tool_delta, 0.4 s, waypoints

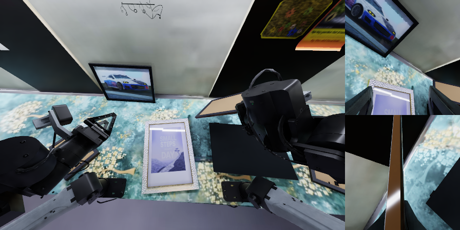R 243 304 196, 24 61 76, 47 61 -64, 11. L -209 300 145, 27 37 89, 73 -68 6, 64. Camera 553, -1 88 48, 100 1 0

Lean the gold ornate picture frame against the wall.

R457458479532490524489 L491518505491512467501
